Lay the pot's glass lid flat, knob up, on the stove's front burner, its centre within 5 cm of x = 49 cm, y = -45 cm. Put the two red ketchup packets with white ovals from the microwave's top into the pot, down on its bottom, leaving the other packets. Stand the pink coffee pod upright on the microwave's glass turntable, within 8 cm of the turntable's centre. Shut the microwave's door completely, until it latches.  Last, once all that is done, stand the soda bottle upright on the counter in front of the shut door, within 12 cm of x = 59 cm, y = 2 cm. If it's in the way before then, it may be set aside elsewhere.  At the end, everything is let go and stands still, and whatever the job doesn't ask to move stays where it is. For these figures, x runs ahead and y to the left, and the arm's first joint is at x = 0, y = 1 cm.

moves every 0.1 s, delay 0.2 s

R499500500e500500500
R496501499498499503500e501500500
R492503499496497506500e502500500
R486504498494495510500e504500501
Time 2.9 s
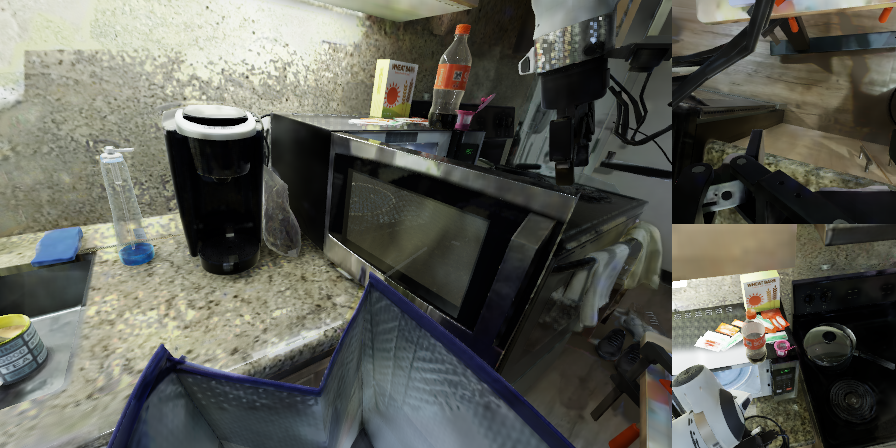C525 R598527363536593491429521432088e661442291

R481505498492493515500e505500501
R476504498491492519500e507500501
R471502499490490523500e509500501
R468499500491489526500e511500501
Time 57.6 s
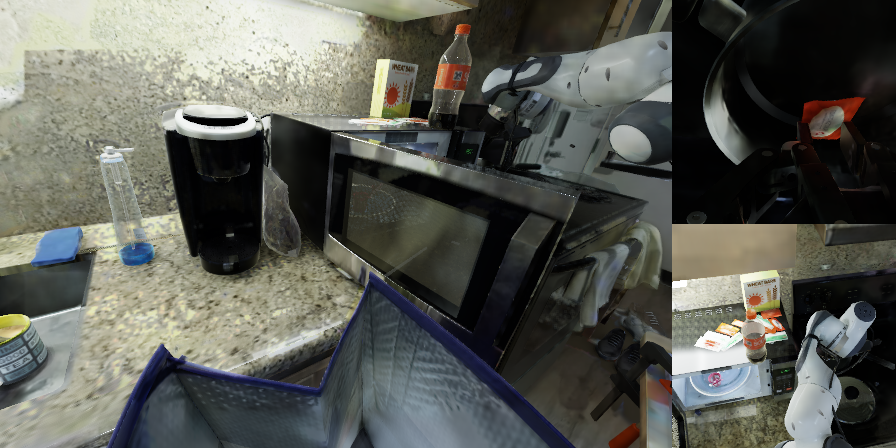C525 R621552513478589540418505442027e636496368

R494532510503499503490
R494526510504499503490
R495520510504499503490
R496511509504499504490
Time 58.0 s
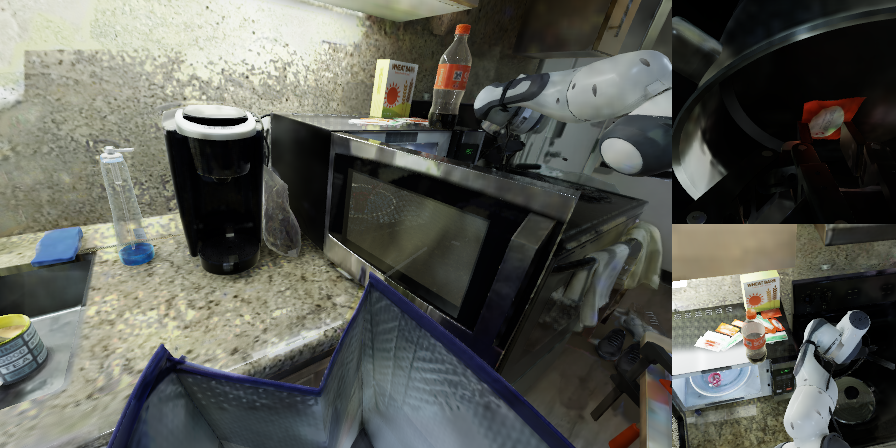C525 R620564514479590539418505443027e635501369

R496504508504498504490
R496500508504498504517
R496498508504498504517
R496499508504498504517
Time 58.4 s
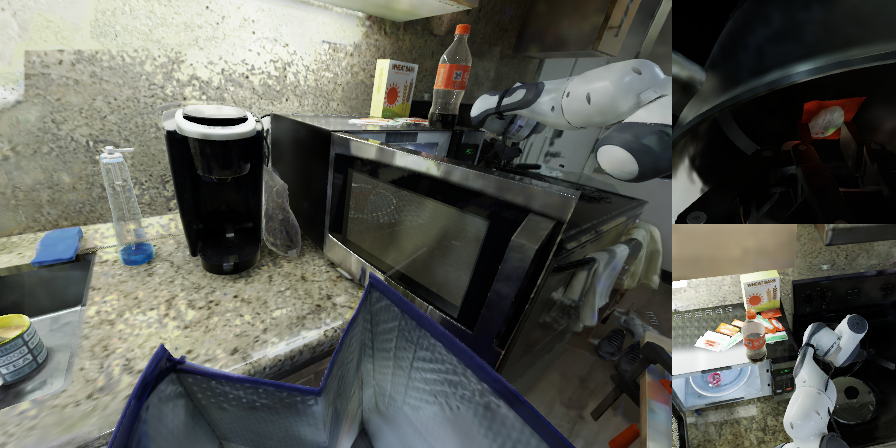C525 R620567514479590539418505443027e635503369

R496499507504498503510
R498500506503499503500
R499501504
R499501502
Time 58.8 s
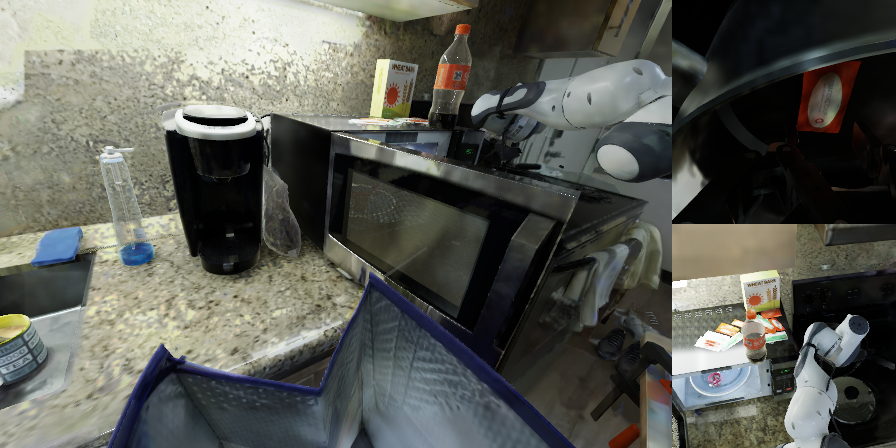C525 R619567516476588541418505442044e635503370

hold
hold
hold
hold
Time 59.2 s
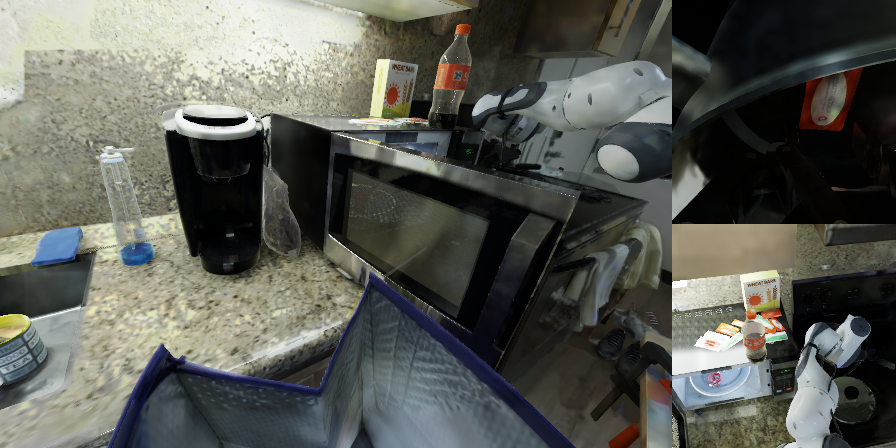C525 R619567516475587542418505442044e636503370

R500493499
R501486498
R503467496
R506450493
R509436489
R510429484497501499500
R509439482496501499500
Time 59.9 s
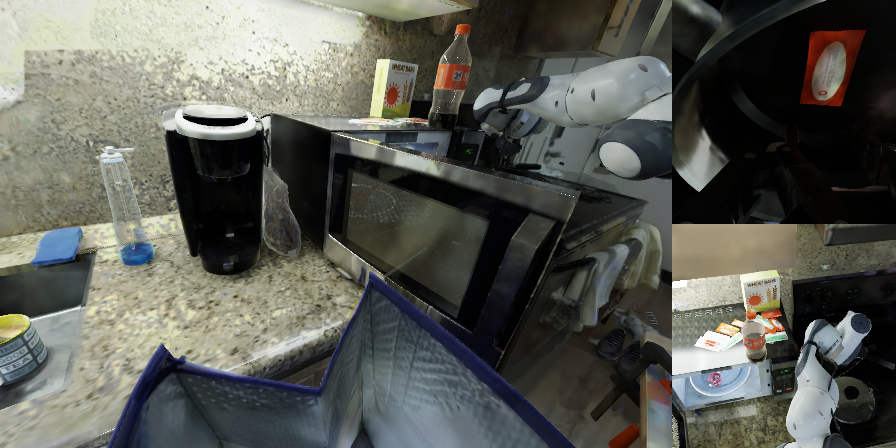C525 R619557518474586545419506442044e637500369

R508452482495501498500
R507474484495502498500
R506490487495502497500
R507500489495503497500
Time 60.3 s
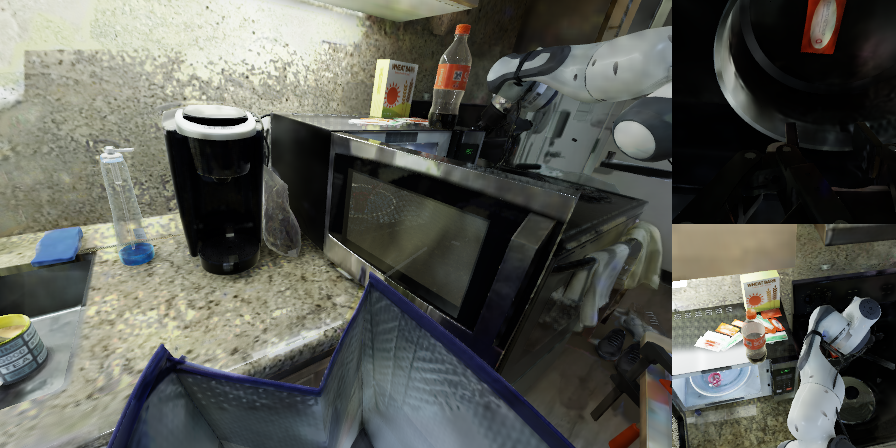C525 R619541516472585545420505441044e638494367

R507503489495503497500
R507502490495503497500
R507502490495503497500
R505500491496502497500
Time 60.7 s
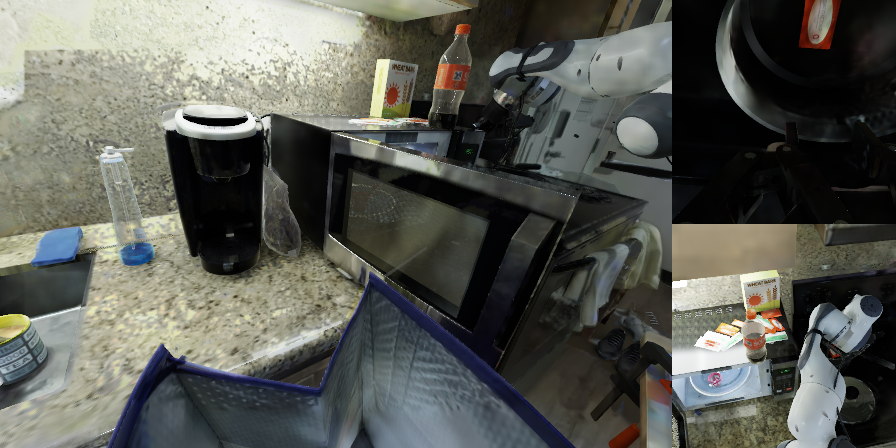C525 R620539515473586544420505441044e638493367

R503498494498501498500
R501498495
R500498497
R500499497
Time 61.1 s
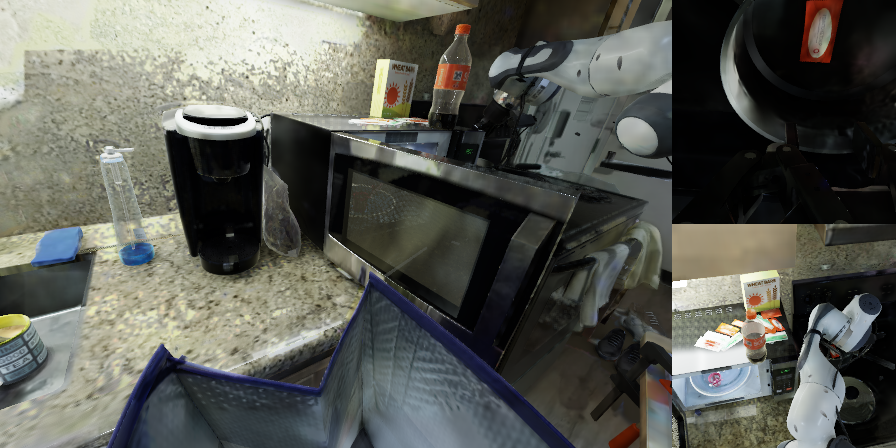C525 R621540514476587542419506442044e638493367

R500500498
hold
hold
hold
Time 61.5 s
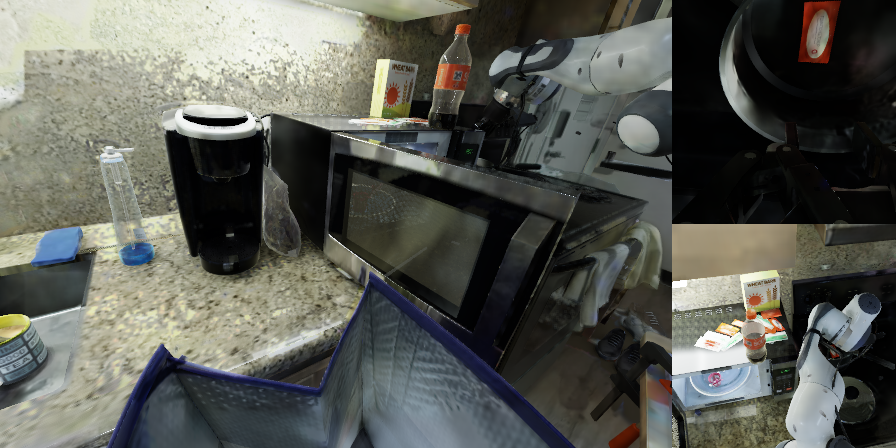C525 R621539513476588542419505442044e637492366

hold
hold
hold
R495494498501499501500
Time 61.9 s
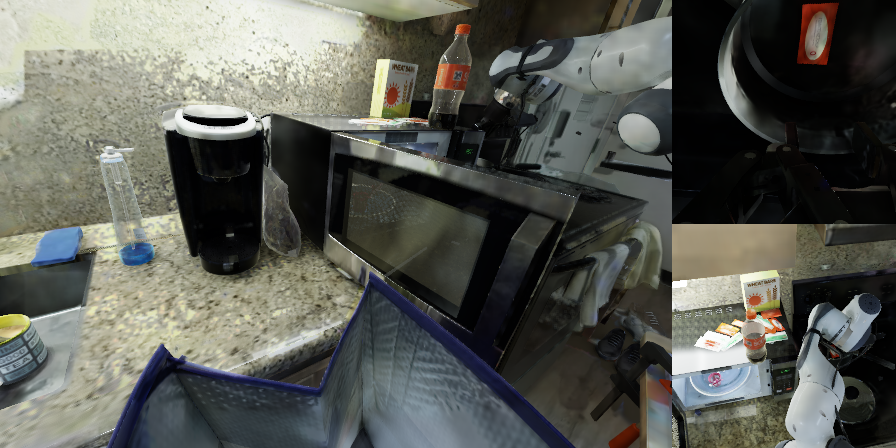C525 R621539513476588542418505442044e637491366

R490489494502498502500
R477475486503495504500
R467463480505493506500
R459454474506492508500
R455450470506492510500
R454451468506492511500
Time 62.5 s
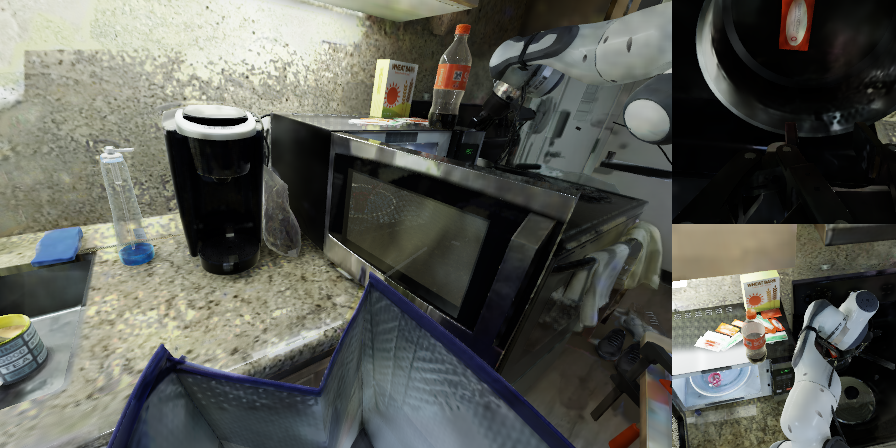C525 R613531509471586542422504438044e634485361

R454454468506491511500
R456463470506492511500
R459470472506492511500
R463477476505493511500
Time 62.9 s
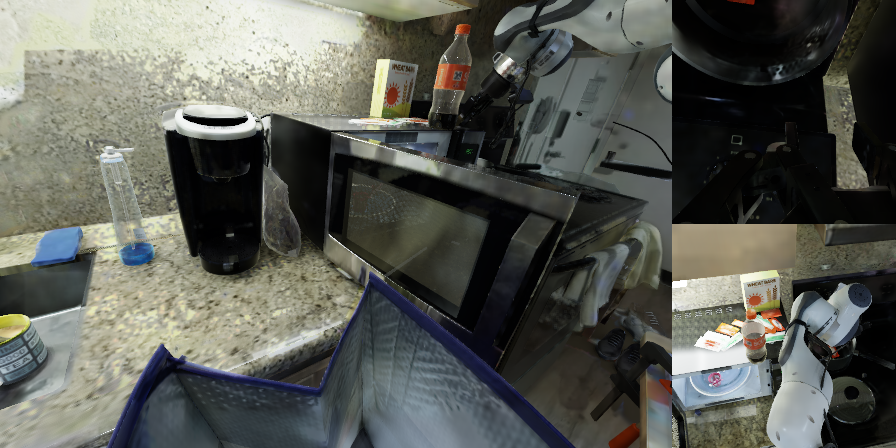C525 R601518501463582543426502432044e631475353

R463482477505493511500
R462484477505494511500
R462486478506494511500
R462487478506494511500
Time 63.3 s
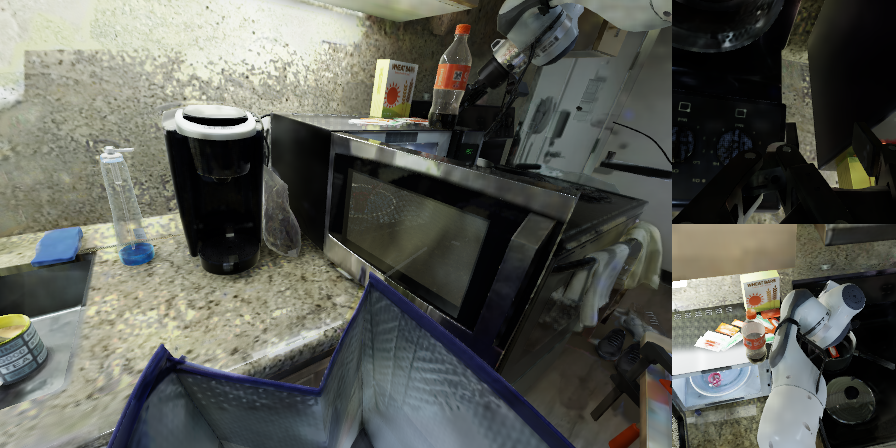C525 R589511493453577542432499427044e630468346

R465488479505494510500
R471489482504495509500
R477490487504497508500
R481491491504498508500
